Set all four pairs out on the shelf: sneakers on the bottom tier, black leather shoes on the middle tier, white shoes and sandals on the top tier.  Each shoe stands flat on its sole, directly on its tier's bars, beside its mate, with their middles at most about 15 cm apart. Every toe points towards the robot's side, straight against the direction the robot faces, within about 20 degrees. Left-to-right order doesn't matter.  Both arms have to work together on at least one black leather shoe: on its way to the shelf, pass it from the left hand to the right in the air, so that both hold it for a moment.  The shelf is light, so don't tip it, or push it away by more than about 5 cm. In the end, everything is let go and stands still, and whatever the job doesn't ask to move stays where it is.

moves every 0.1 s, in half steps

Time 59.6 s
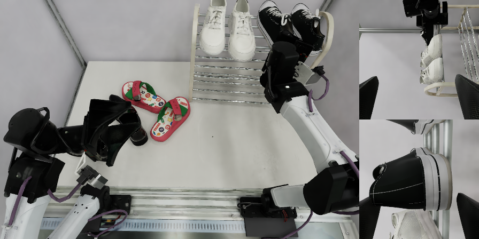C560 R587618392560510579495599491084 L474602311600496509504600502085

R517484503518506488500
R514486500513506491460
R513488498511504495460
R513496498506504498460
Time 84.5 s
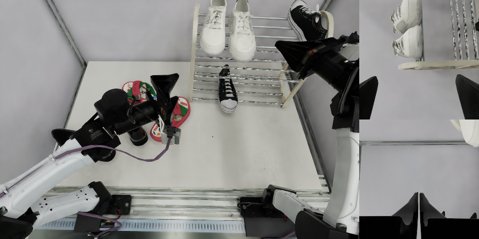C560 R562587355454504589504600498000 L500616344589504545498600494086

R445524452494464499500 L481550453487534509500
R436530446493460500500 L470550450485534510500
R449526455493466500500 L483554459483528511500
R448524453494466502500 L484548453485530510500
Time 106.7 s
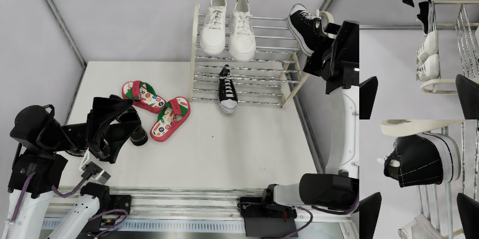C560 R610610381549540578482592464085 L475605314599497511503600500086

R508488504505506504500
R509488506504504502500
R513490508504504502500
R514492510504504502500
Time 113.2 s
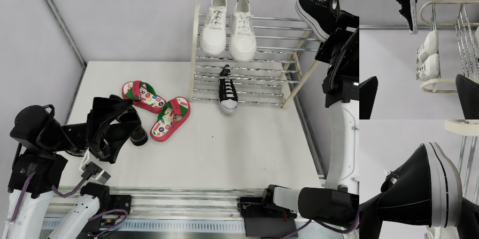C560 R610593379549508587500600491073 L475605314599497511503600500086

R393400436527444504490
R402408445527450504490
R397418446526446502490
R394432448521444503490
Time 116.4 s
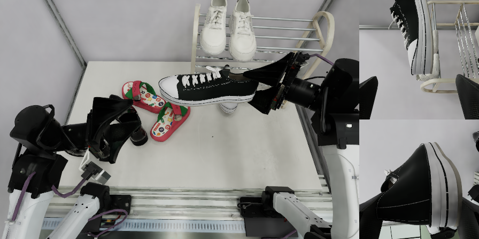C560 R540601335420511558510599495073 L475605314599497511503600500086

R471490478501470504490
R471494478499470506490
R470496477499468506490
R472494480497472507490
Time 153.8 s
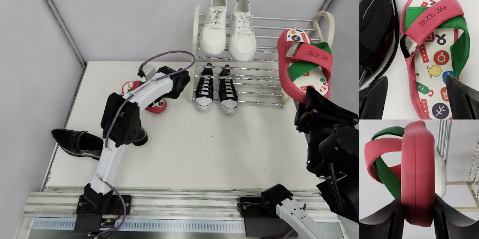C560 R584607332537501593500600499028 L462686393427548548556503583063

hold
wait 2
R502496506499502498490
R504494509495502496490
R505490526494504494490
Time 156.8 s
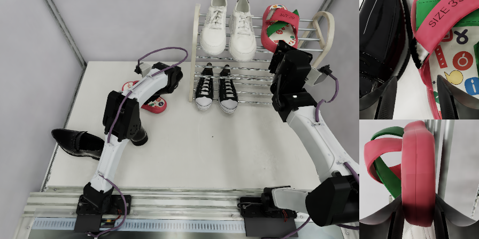C560 R586619390545507589501600491028 L455693394427558536558526577042

R484504498506502498490 L487546502486504497500
R477504498 L489548502489504498500
R471504500 L491550501492504498500
R474504498 L493542504494504499500
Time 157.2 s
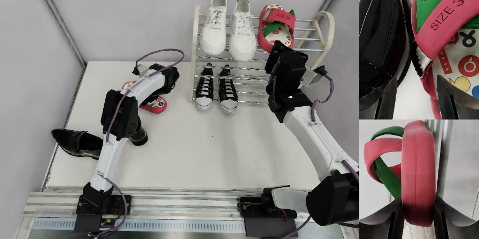C560 R583620391545506589501600492028 L453697394427560534559529576042

R486504497 L495532503
R491504497 L496528505
R491506497 L495528503
R488508496 L492530503
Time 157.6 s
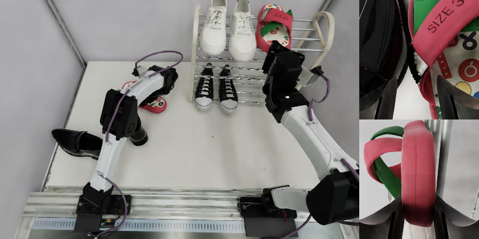C560 R581620391546506589502600493028 L452700395428560534559529575042

R485510495 L489530502
R488510496 L494524502
R488510496 L498518501
R489510498 L499516498
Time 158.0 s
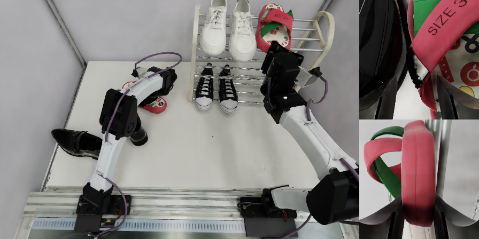C560 R581620391547505588502600494028 L451702395428560534560530575042

R489508498 L499516498
R489508498 L499516498
R489508498 L499516498
R491508497 L499514498
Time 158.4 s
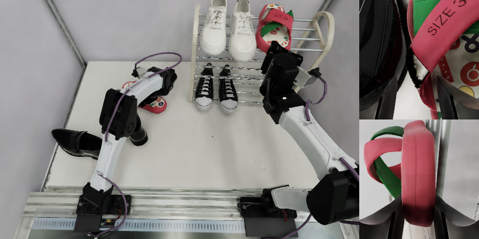C560 R581620391548504587501600495028 L451702395428560534560530574042

R492508498 L499514498
R492508498 L499514498
R492506498 L499514498
R492506498496496498490 L499514498
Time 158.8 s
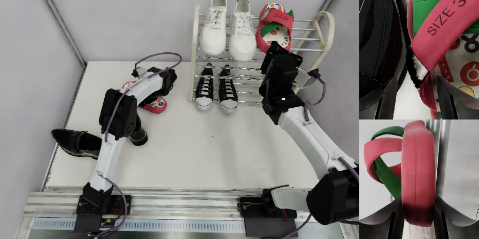C560 R581620391549503587501600496028 L451702395428560534560530574041

R492506498496496498490 L499514498
R493506500496496498490 L499514498
R493506500496496498490 L499514498
R494506499 L499514498
R494506499 L499514498
R494506499 L499514498
R496506501 L498514497
R497506499 L499514498
R498506501 L499514498
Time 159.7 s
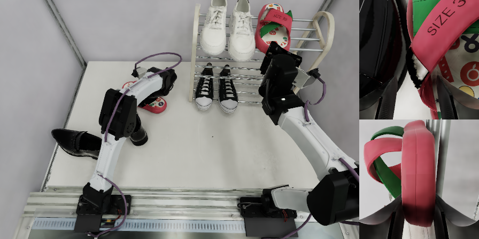C560 R580620391548503588502600495028 L451702395428560534560530574041

R498506501 L499514498
R498506501 L499514498
R500504500 L499514498
R500504500 L499514498
R500504500 L499514498
R500504500 L499514498
R500504500 L499514498
R500504500 L499514498
R500504500 L499514498
R500504500 L499514498
L499514498
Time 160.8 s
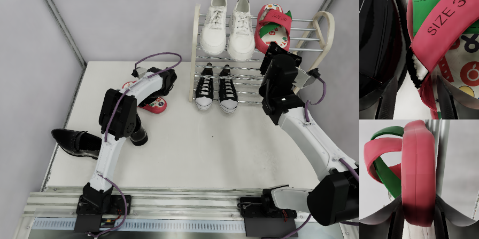C560 R580620390547504588502600494028 L451702395428560534560530574041

R499510503498498501540 L499514498497500499460
R499516503498498501540 L499516498497500499460
R499514503498498501539 L497514495496500501474
R517494501506508501507 L500510493494500499488
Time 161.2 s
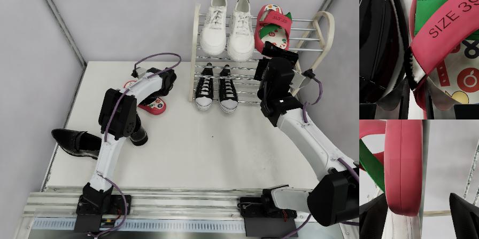C560 R576625391540508591503599489067 L451703396428560535560528575013

R528478499508514502500 L500510493494500499488
R532474498511516502500 L500510493494500499488
R532472486511518502500 L499480496494500499490
R531472475511518502500 L498450497493498497490
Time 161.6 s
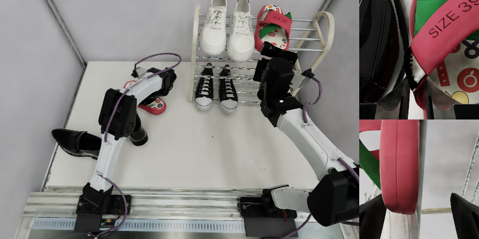C560 R575626391539509592504599488070 L450702396428560534560528575013

R530472473511518502500 L498450497493500497490
R530468454511518502500 L503428493490506492490
R529468438511518502500 L504408488487516492490
R510478429509508503500 L504390481485530488490
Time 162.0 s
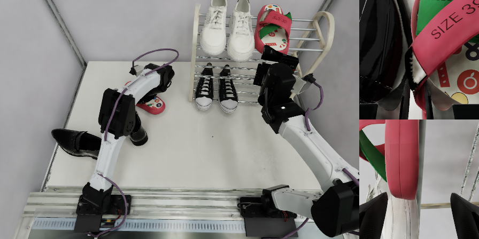C560 R574626385538508592504599490070 L450700396430565531562532572012

R495482427509500503500 L509376473484542487490
R474488438509486503500 L509370466488552486490
R455498450508474504500 L508368476496556486490
R442504459507466503500 L506376487505558485490
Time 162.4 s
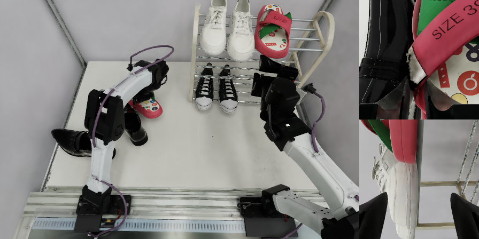C560 R567626374526506596504600492070 L449691388442574533577538551012

R433506463507460503500 L504382492508558487490
R456496476507474503500 L505402504514544488490
R454496480508472504500 L501406504517542489490
R447496482509470503500 L498406504518544488490
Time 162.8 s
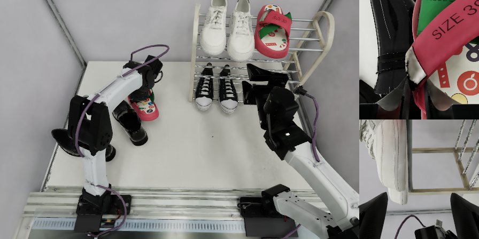C560 R557629370507508599504600492070 L449685384453579540588536532012

R461496488509476503500 L498416504519536490490
R452492489511472505500 L497406502523538487490
R447484489513470506500 L498402504526542485490
R457480492515478505500 L499414506524534486490
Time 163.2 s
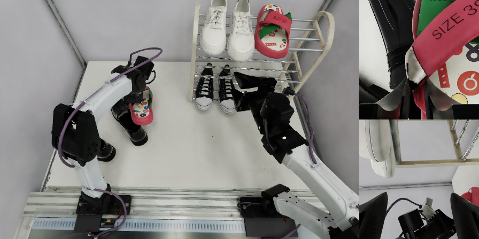C560 R546635366486511598506599490070 L446681379467582546594532511012

R450488492513474506500 L498410501526538485490
R445492496513470506500 L501408504528542484490
R456492502513476506500 L502420503527536487490
R449500502511472505500 L500416500529540486490
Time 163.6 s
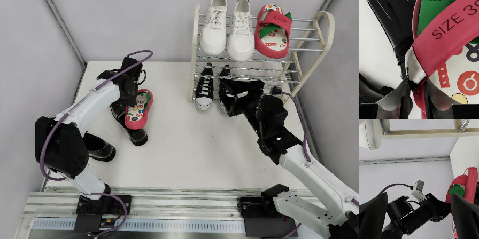C560 R537640363468512594507599490070 L444677375479584550596527494012

R441500501512470507500 L500416500531544485490
R452490503513476506500 L502424503529538486490
R445496500513472506500 L500420500532540486490
R442496500514468507500 L503420501533544485490
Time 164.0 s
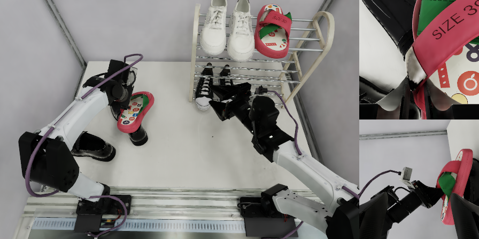C560 R528645362454514587509599488070 L442675372491584554595523480012

R454488504514476507500 L506428501530538487490
R448496501514472507500 L502426496532542486490
R442496500514468507500 L505426497533546485490
R454488504515476509500 L508434497530540487490
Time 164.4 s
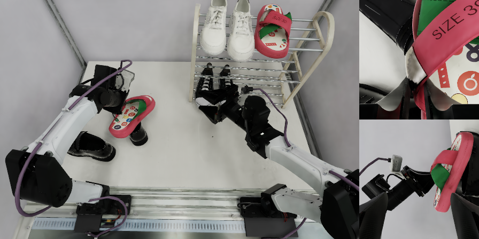C560 R519650359438515577509599489070 L440673367505583556591519463012

R449498502514472507500 L507430493532542486490
R445496500515468509500 L512428490533548485490
R457488504518476510500 L512438492530540487490
R450496504517470511500 L509436485533544488490
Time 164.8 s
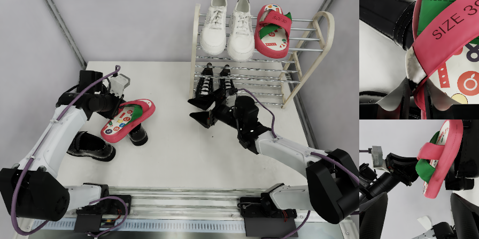C560 R509658356423517562512598487070 L437671363520579557583517447012

R443488501519466511500 L513438477533550485490
R455478508520476513500 L516446480530542487490
R447480506520472513500 L513446472530546487490
R444472506524468518500 L521448470532552486490
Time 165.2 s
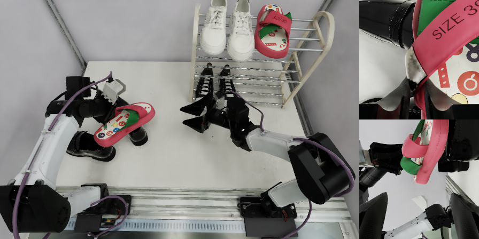C560 R502665352413518546513598486070 L436670358534575557574516435012

R454464514525476517500 L523454473527544487490
R456474512523474516500 L520456468530542487490
R459472510523476516500 L526456471530542487490
R458470516524478518500 L525458469529542486490
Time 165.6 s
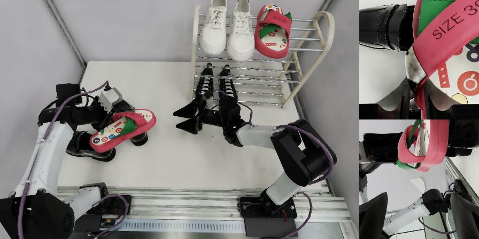C560 R495669350406514530511599488070 L436670352546570554563517424012

R462476515522482515500 L522456471529536486490
R469478515522486515500 L525458476527534487490
R474472519522490515500 L527458480526530488490
R477470523522494515500 L527458482524526489490
